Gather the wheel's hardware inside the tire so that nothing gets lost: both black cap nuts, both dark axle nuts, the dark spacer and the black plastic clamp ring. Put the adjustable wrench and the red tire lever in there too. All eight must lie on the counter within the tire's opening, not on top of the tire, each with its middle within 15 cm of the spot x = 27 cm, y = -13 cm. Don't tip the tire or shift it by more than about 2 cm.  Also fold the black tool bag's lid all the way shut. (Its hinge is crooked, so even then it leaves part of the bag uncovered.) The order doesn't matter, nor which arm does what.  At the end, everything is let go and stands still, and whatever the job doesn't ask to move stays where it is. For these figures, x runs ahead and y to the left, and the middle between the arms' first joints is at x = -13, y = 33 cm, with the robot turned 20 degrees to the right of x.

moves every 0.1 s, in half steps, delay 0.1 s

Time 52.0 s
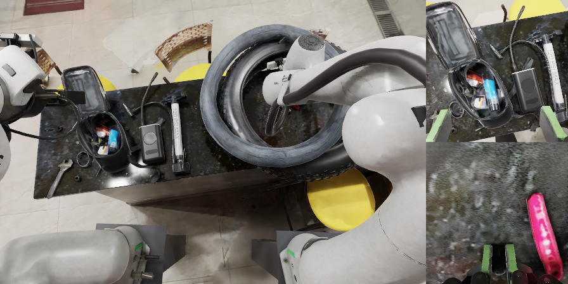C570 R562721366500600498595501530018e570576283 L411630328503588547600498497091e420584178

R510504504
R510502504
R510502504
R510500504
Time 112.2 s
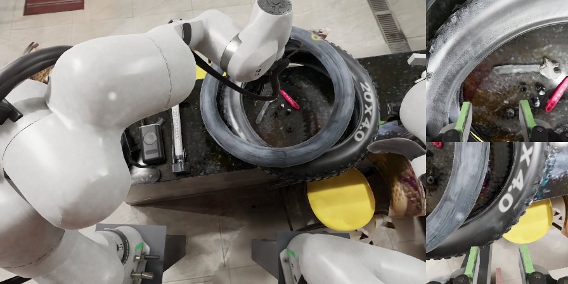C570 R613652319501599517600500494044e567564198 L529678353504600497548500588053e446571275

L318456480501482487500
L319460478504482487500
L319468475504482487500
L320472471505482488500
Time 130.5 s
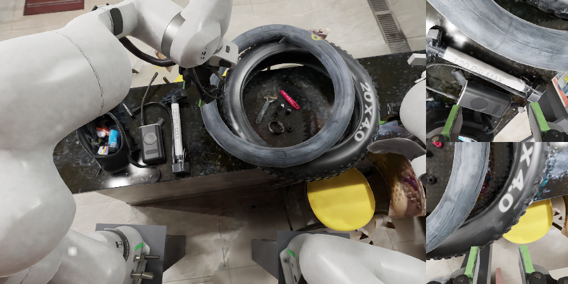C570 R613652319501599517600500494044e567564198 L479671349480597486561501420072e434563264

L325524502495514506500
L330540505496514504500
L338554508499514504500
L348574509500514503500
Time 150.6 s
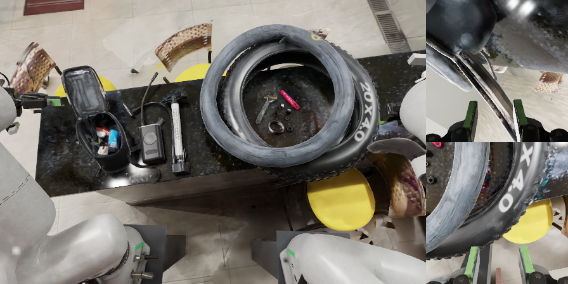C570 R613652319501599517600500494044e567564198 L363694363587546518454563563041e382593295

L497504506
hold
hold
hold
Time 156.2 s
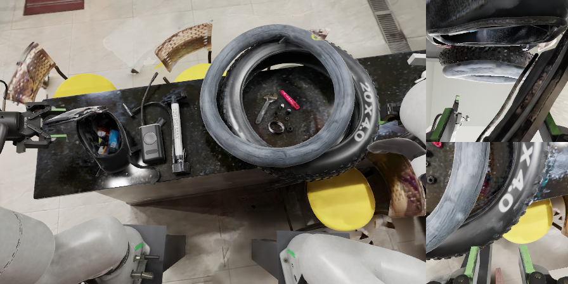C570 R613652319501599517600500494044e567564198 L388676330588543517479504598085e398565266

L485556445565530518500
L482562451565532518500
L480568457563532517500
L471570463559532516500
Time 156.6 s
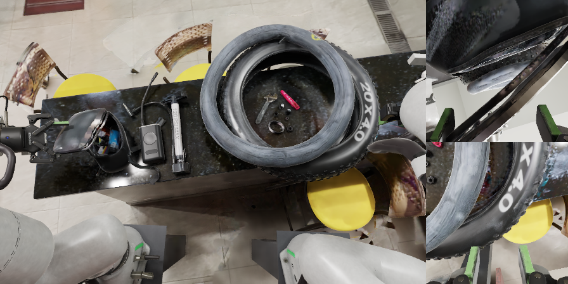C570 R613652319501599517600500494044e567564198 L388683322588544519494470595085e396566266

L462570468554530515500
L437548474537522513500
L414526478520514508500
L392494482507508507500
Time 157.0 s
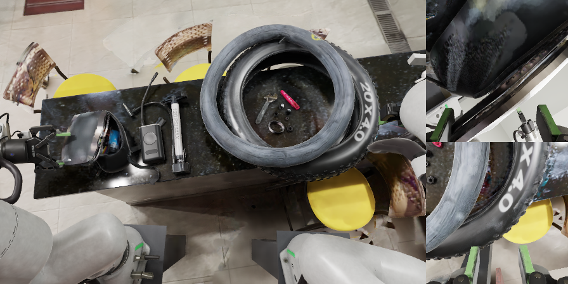C570 R613652319501599517600500494044e567564198 L384691317588544520507447584085e392568269

L382468484503506503500
L386440482
L393424481
L409426481497506500500
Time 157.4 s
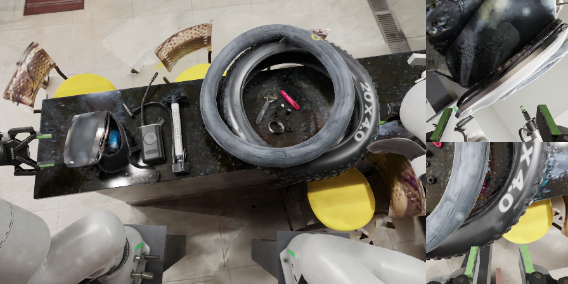C570 R613652319501599517600500494044e567564198 L371687315587545521510444582085e388570269

L421432485496504499500
L440446488493504499500
L451456491491502498500
L464472492491502498500
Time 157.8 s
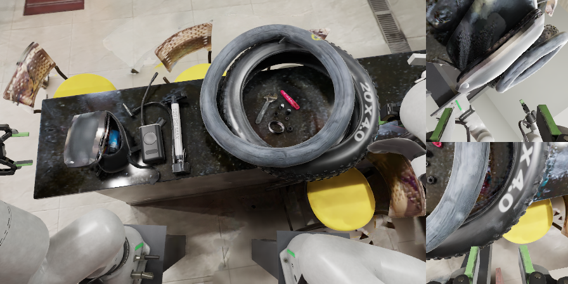C570 R613652319501599517600500494044e567564198 L361677313587545521511442581085e387570267

L474482493491502498500
L480490492490502499500
L483494492490502499500
L483494492490502499500
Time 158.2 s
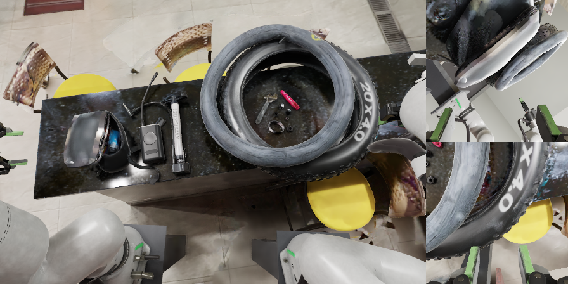C570 R613652319501599517600500494044e567564198 L360675313587545520511442581085e386570267

L481494494491502498500
L483496495493500499500
L487500496
L493502499
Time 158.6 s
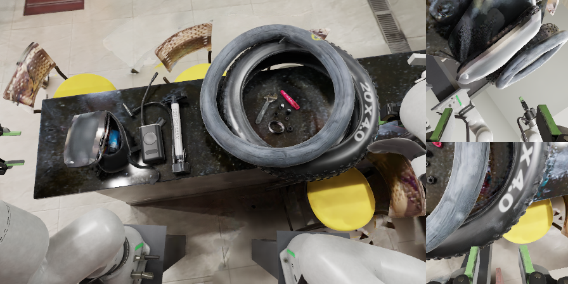C570 R613652319501599517600500494044e567564198 L358674312587545519511444582085e386570267

hold
hold
hold
hold
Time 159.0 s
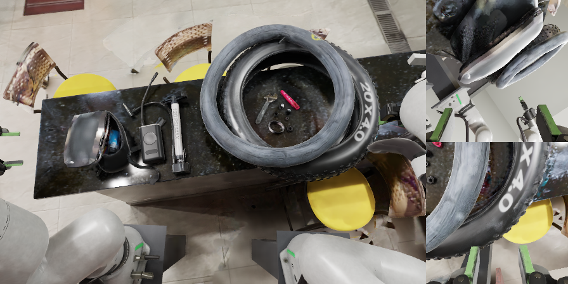C570 R613652319501599517600500494044e567564198 L358675312587545518511446583085e385571268

hold
hold
hold
hold
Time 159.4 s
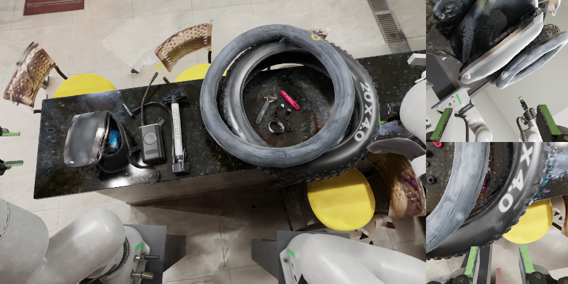C570 R613652319501599517600500494044e567564198 L358675312587545518511446583085e385571268

hold
hold
hold
hold
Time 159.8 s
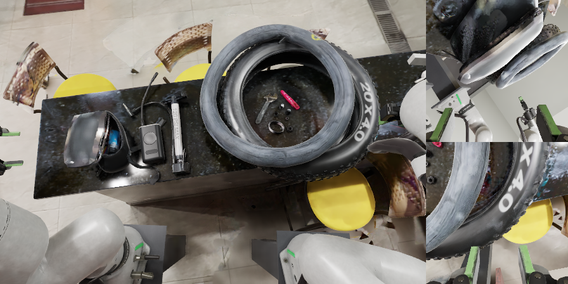C570 R613652319501599517600500494044e567564198 L358675312587545518511446583085e385571268

hold
hold
hold
hold
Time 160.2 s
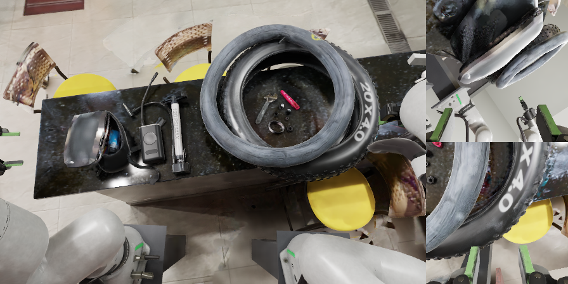C570 R613652319501599517600500494044e567564198 L358675312587545518511446583085e385571268

done
